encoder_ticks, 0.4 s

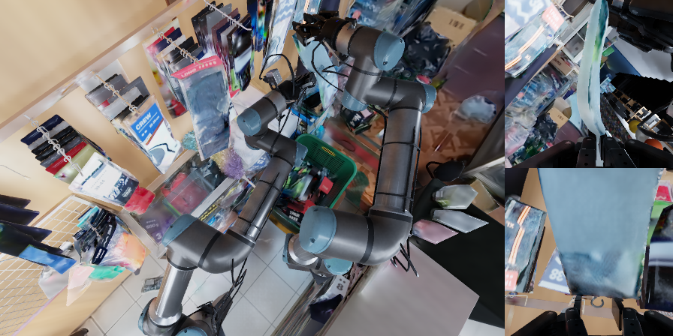R joints 49 -87 74 -137 -44 -29, 681 -464 682, 93 15 -35, -20 97 -10, 41. L joints 33 -43 40 -174 -108 -225, 570 -474 566, 25 -97 -6, -66 -22 72, 7. Camera 139 -9 1252, 31 -16 -94, -47 -88 0
2609,1063,2889,484,1545,1719,41,2422,1558,2508,69,815,-509,7

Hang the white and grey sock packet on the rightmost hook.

2595,1050,2878,515,1557,1709,52,2421,1557,2509,73,818,-589,0
